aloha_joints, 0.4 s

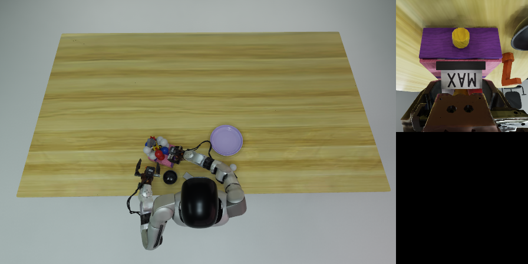R joints -51 2 65 36 39 25 12, 276 165 91, 24 75 -62, -95 31 1, 59. L joints 43 23 18 -37 -3 12 -15, 210 259 178, 94 5 -34, 10 91 41, 80. Camera -25 -7 1230, 36 2 -93, 1 -100 -2
[0.752, 0.404, 0.312, -0.641, -0.049, 0.202, -0.257, 1.00, -0.890, 0.034, 1.141, 0.635, 0.673, 0.433, 0.207, 0.73]

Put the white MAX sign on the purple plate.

[0.772, 0.418, 0.313, -0.638, -0.047, 0.181, -0.278, 0.63, -0.897, 0.022, 1.134, 0.589, 0.684, 0.475, 0.193, 0.23]
